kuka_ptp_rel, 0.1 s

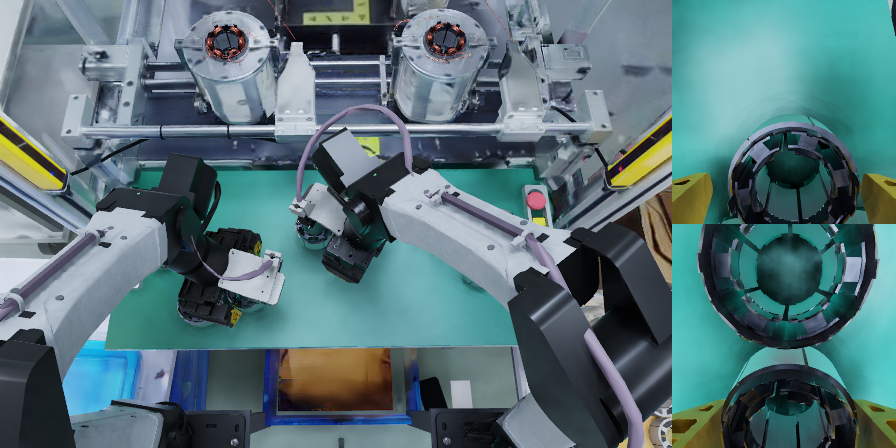R joints 35 104 65 -44 -4 -25, 271 -22 38, 6 14 -99, 87 -49 -1, 60. L joints -10 87 45 -50 20 97, 213 141 40, -8 -32 -94, -96 27 -1, 76. Camera 52 6 722, 35 0 -94, -1 -100 0

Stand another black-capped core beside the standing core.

R: PTP_REL {A1 -0.05, A2 -0.11, A3 -0.12, A4 -0.01, A5 -0.01, A6 -0.05}
R: GRIP(18.7)
L: PTP_REL {A1 -0.13, A2 0.07, A3 -0.03, A4 0.21, A5 -0.01, A6 -0.16}
L: GRIP(75.6)
